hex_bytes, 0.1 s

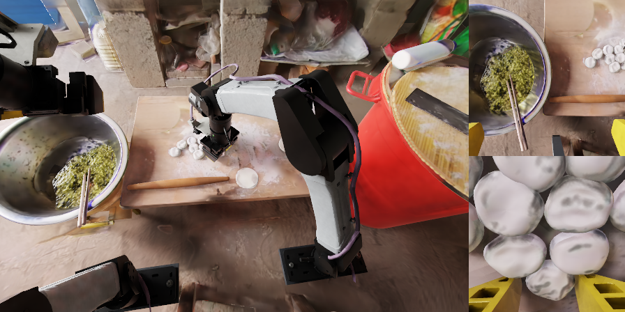R -3 589 356, 1 100 -1, 64 0 77, 38. L -268 287 249, -5 90 44, 99 -1 14, 94. Camera 601, 6 86 50, 100 -7 0

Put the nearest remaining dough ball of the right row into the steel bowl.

7FF7FD7FB80080080097C800800800800800800000
